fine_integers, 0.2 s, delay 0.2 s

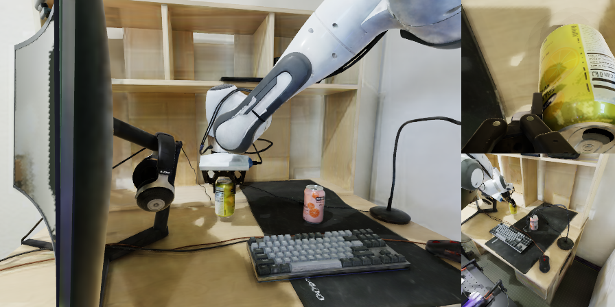R 732 290 108, 34 -7 -94, 21 98 0, 63. Camera 11 383 351, 98 -15 -16, -15 -99 0
73178,28994,10799,2957,27743,-492,6302

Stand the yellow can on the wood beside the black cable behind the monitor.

73084,28969,8442,2979,27740,-531,2346
